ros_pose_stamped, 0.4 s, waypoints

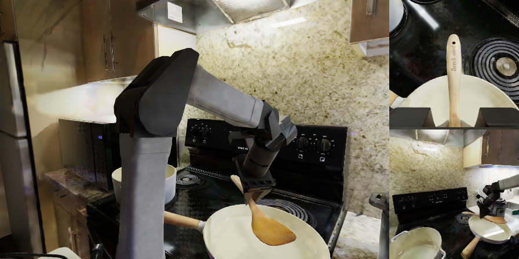R 366 -6 112, 40 49 -77, 76 -65 -1, 15. Camera -139 -260 386, 74 65 -14, 66 -75 -3
pose: {position: {x: 0.3658, y: -0.0061, z: 0.1121}, orientation: {x: -0.855, y: -0.396, z: -0.303, w: 0.144}}
gripper: {position: 0.0146}

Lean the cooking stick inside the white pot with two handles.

pose: {position: {x: 0.3762, y: 0.1390, z: 0.1680}, orientation: {x: -0.854, y: -0.351, z: -0.354, w: 0.146}}
gripper: {position: 0.0000}
